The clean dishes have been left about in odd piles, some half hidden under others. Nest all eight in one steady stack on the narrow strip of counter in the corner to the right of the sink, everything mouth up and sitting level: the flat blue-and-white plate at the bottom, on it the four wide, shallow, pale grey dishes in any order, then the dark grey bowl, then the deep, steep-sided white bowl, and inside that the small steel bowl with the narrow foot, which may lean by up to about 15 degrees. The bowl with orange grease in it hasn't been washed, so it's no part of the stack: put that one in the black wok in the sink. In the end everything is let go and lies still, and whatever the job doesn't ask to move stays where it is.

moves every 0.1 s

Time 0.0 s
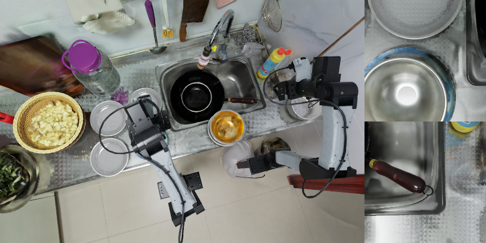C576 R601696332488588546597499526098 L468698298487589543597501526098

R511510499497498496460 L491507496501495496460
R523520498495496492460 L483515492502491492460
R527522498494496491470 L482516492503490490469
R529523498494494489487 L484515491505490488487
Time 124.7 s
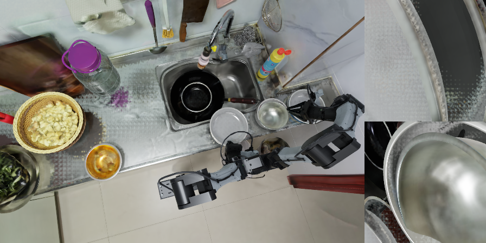C576 R623739320438572533562570465021 L556759285499571570501570429005

L500505499499500496496
L502506500498500496496
L503507500498500497496
L503509499498500498496
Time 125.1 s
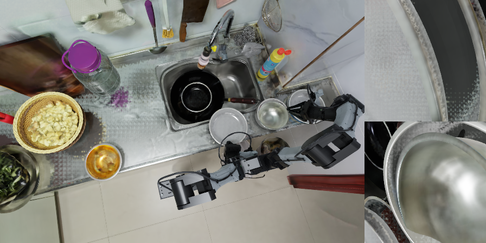C576 R623739320438572533562570465021 L556760285501570571503571430005

L502508499
L501508499
L501507499
L502506499
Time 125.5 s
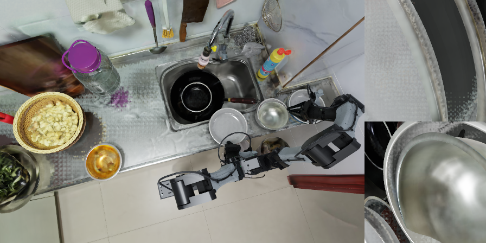C576 R623739320438572533562570465021 L556761285501570571503571430005

L502506499
L502506499
L501505499
L501504499
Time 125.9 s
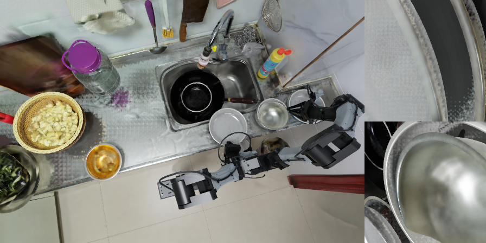C576 R623739320438572533562570465021 L556761285501571571503571429005

L502503499
L502503499
L502503499
L502503499
L502503499
L502503499
L502503499
L501502500
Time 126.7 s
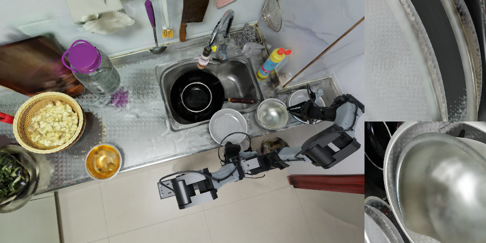C576 R623739320438572533562570465021 L556762285501572570503570428005

hold
hold
hold
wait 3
R486499499500493500525 L500500500500500500514
